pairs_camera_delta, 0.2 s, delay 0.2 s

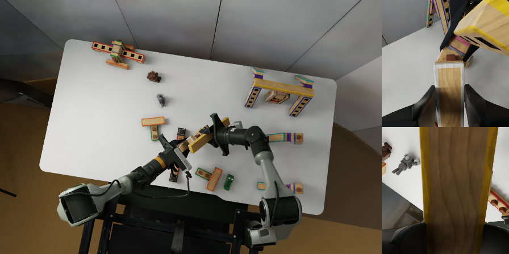R 55 25 1140, -70 -4 72, 31 89 35, 31. L -9 61 1137, 68 -50 53, 62 78 -7, 31. Camera 1295, 0 -11 -99

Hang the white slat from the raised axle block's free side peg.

R: rotation rx=+0.1 ry=+0.0 rz=+0.0 grip=-31 | L: position x=+7 y=-4 z=-8 rotation rx=+1.0 ry=+1.5 rz=-0.6 grip=-31
